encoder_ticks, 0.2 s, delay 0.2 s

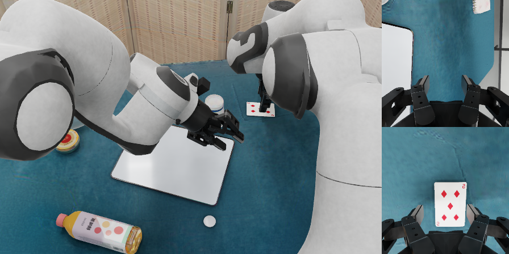R joints -4 42 -2 -97 2 138 47, 675 -309 36, 0 0 -100, -99 14 0, 68. L joints -14 26 -20 -119 -66 142 -7, 465 -173 116, -14 -71 -69, -18 -67 72, 52. Camera -102 -31 875, 63 -5 -77, -8 -100 0
2007,2524,2030,948,2065,3623,2586,68,1887,2345,1823,690,1299,3663,1965,52

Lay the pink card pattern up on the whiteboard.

2007,2524,2030,948,2065,3623,2586,68,1881,2385,1808,713,1247,3690,1965,45
